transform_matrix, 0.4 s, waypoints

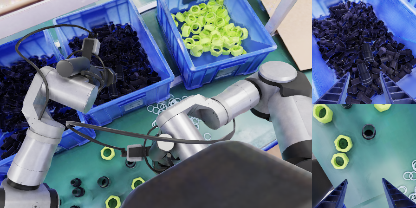R 230 -48 134, 6 25 -97, 90 -44 -5, 63. L 560 -27 214, 53 -39 -75, -59 -81 1, 55. Camera 139 4 862, 33 -18 -92, -48 -88 0
right matrix: 0.434 0.898 0.065 0.230 0.864 -0.436 0.252 -0.048 0.255 -0.053 -0.966 0.134; gripper: 0.063
left matrix: 0.611 -0.590 0.528 0.560 -0.442 -0.808 -0.391 -0.027 0.657 0.006 -0.754 0.214; gripper: 0.055

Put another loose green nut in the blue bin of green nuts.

right matrix: 0.188 0.980 0.058 0.194 0.943 -0.197 0.269 0.028 0.275 0.004 -0.961 0.076
left matrix: 0.611 -0.589 0.528 0.560 -0.442 -0.808 -0.390 -0.027 0.657 0.006 -0.754 0.214
